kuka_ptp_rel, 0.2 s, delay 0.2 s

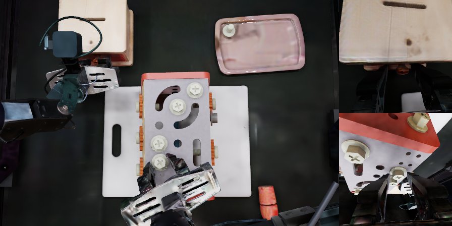R joints 16 23 -15 -29 79 -94, -29 26 179, 43 20 -88, -41 91 1, 31. L joints 11 5 47 -108 -46 41, 203 182 50, 70 -9 -71, 2 -99 14, 39. Camera 1 4 698, 12 1 -99, 0 -100 -1

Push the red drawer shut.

R: GRIP(0.0)
L: PTP_REL {A1 -0.06, A2 0.06, A3 -0.07, A4 -0.04, A5 -0.04, A6 -0.03}
L: GRIP(40.3)
